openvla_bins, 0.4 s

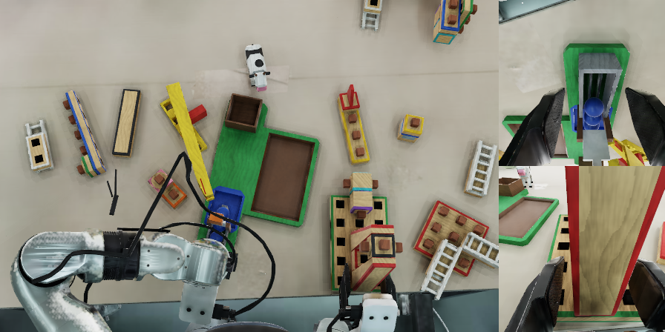R 182 167 868, 3 -85 52, 100 2 -1, 52. L -63 151 875, 0 14 99, -98 -20 3, 51. Camera 928, 0 -31 -95

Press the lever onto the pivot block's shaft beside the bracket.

128 130 122 128 128 128 166 139 120 102 118 145 107 161
